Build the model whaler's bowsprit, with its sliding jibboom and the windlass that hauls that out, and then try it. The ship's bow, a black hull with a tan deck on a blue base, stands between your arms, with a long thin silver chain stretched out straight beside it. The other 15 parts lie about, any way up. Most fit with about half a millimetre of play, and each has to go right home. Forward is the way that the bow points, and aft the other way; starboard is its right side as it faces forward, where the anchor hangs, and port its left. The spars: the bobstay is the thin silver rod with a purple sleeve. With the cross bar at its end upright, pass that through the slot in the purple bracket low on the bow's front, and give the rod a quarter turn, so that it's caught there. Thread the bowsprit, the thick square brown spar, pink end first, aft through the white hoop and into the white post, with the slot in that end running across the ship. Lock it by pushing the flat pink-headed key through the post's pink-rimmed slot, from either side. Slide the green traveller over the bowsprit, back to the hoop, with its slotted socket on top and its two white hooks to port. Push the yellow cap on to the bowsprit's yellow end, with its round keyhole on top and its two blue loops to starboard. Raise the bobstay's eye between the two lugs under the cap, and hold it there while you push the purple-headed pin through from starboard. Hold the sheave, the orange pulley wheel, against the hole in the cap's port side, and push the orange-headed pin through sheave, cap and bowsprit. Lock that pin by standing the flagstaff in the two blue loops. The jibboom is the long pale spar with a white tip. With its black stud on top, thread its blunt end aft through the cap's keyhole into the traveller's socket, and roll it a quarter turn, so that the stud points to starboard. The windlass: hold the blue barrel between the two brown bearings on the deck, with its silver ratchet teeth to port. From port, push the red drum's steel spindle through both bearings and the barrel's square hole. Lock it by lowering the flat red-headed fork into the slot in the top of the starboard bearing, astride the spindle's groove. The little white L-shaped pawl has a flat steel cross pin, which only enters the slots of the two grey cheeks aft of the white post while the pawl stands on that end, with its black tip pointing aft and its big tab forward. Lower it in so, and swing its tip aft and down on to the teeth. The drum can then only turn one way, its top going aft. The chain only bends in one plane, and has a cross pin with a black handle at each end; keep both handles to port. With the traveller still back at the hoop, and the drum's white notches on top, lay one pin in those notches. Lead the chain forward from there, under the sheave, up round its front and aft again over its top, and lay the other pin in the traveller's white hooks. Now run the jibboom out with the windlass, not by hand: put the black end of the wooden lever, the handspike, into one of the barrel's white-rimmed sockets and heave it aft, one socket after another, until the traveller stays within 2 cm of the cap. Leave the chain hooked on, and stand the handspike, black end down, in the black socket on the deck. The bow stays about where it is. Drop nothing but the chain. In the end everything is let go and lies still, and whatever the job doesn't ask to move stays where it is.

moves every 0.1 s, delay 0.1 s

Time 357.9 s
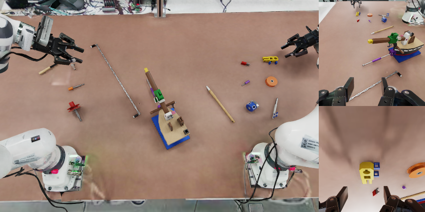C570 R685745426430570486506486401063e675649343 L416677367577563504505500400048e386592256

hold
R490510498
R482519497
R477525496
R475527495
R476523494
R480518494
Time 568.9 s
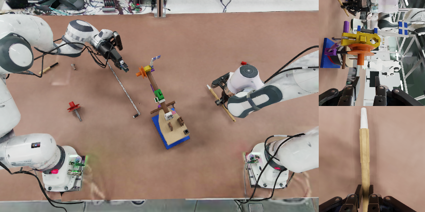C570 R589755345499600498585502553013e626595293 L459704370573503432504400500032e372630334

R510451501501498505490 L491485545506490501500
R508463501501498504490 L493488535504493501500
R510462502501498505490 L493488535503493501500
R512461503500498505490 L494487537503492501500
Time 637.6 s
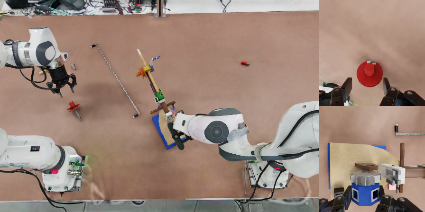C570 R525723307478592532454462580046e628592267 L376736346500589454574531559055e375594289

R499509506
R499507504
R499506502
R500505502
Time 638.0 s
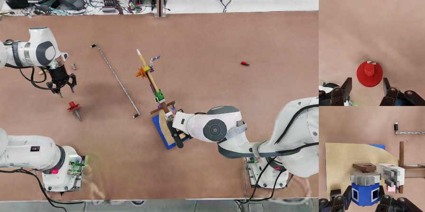C570 R525725308478592531454462580046e627592269 L376736346500589454574531559055e375594289

R500504501
R500504501
R500504501
R500503501
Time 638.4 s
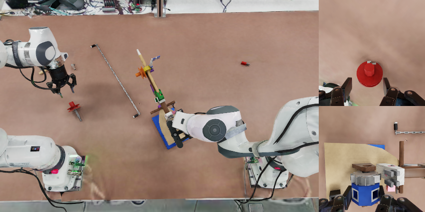C570 R525725308478592532455462580046e626592269 L376736346500589454575531559055e375594289

R500503500
R500503500
R500503500
R500503500
R500503500
R500503500
R500503500
R500505502
R500507503
R500508504500501500490
R500509505
R500510505
R500510505
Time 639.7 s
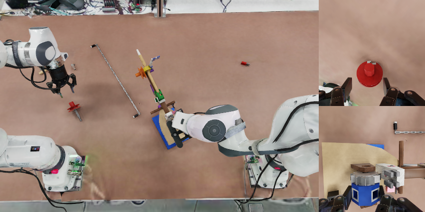C570 R524726309478592533454461580046e625592271 L376736346500589454575531559055e375594289

R500509504
R501507503
R501505501
R501504500
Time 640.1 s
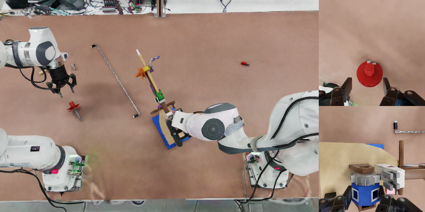C570 R524727310478592532454461580046e624592272 L376736346500589454575531559055e375594289

R501504500
R501504500
R501504500
R501504500
R501504500
R501504500
R501504500
R501504500
R501504500
R501504500 L500514494
R501504500 L500524488
R501504500 L500531485
R501504500 L500532483
R501504500 L500528485
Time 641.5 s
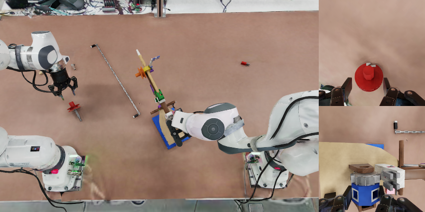C570 R524727310478592532454461580046e624592272 L376742343500589454575531559055e375595292

R501504500 L500522488
R501504500 L500514492
R501504500 L500510493
R501504500 L499509494
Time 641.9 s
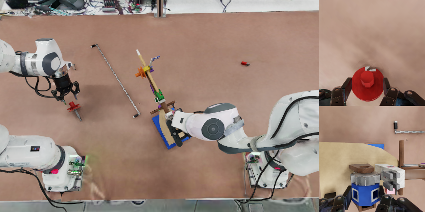C570 R524727310478592532454461580046e624592272 L376748340500588453575531559055e375597295

R501504500 L499509494
R501504500 L499508494
R501504500 L499508494
R501504500 L499509494
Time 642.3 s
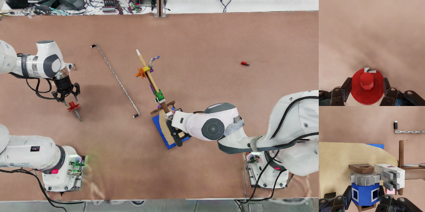C570 R524727310478592532454461580046e624592272 L376750339500589454575531559055e375597296

R501504500 L499509494
R501504500 L499508494
R501504500 L499506495
R501504500 L499504496
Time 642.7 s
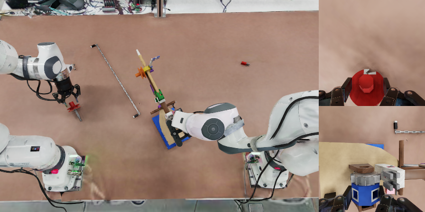C570 R524727310478592532454461580046e624592272 L376752338500589454575531559055e375597297

R501504500 L499503497
R501504500 L499502498
R501504500 L499501498
R501504500 L499500498
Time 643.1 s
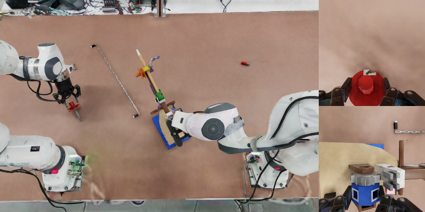C570 R524727310478592532454461580046e624592272 L376752338500589454575531559055e375597297

R501504500
R501504500
R501504500
R501504500
R501504500
R501504500
R501504500
R501504500
R501504500
R501504500 L499499500500501500460
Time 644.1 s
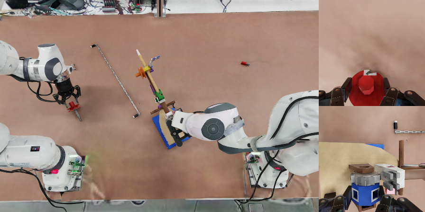C570 R524727310478592532454461580046e624592272 L376753338500589454575531559055e375597297

R501504500 L499499500500501500460
R501504500 L499499500500501500460
R501504500 L499499500500501500463
R501504500 L499499500500501500476
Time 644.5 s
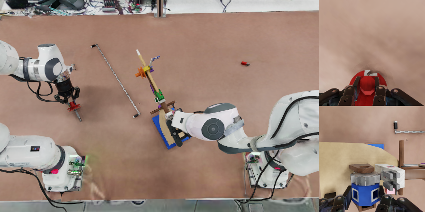C570 R524727310478592532454461580046e624592272 L376753338500589454575531559025e375597297

R501504500 L499499500500501500476
R501504500 L499499500500501500476
R501504500
R501504500
R501504500
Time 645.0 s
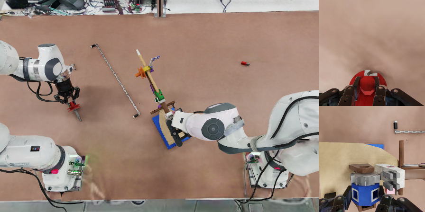C570 R524727310478592532454461580046e624592272 L376753338500589454575531559025e375597297

R501504500
R501504500
R501504500
R501504500
R501504500
R501504500
R501504500
R501504500
R501504500
R501504500
R501504500
R501504500
R501504500
R501504500
R501504500 L501484499499498500490
R501504500 L501469499499497500490
R501504500 L512460494494491500490
R501504500 L523458491490486500490
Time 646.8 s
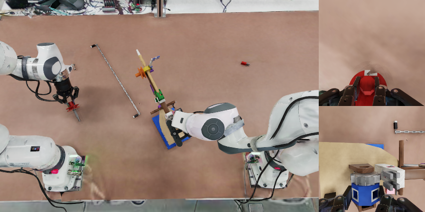C570 R524727310478592532454461580046e624592272 L376749336499588452575532558025e375596294

R501504500 L537469486488481500490
R501504500 L546482485486480500490
R501504500 L541493488489483500490
R501504500 L543498488488484500490
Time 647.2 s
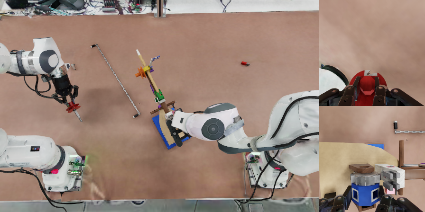C570 R524727310478592532454461580046e624592272 L383739331507582444566538565025e376594288

R501504500 L546499487487482500490
R501504500 L541501490488485500490
R501504500 L544502489486484500490
R501504500 L547503488485482500490
